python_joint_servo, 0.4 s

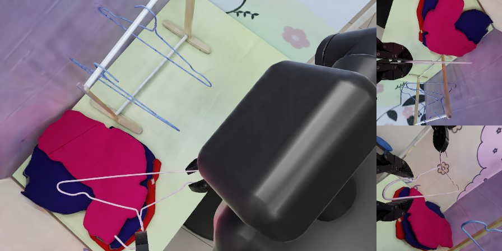R joints 53 -23 30 -120 -18 -7 22, 120 70 230, 54 82 -19, 60 -53 -60, 50. L joints 135 35 61 -158 106 0 -22, 138 245 356, 61 -53 -59, 26 -56 78, 4. Camera 127 76 1012, 11 -16 -98, -82 -58 0
right.servo_j([0.919, -0.394, 0.516, -2.086, -0.323, -0.125, 0.387])
right.gripper.move(0.050)
left.servo_j([2.357, 0.616, 1.058, -2.755, 1.856, 0.000, -0.392])
left.gripper.move(0.004)

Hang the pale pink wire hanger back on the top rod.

right.servo_j([0.922, -0.394, 0.515, -2.085, -0.324, -0.126, 0.385])
right.gripper.move(0.000)
left.servo_j([2.357, 0.616, 1.058, -2.754, 1.857, 0.001, -0.392])
left.gripper.move(0.000)
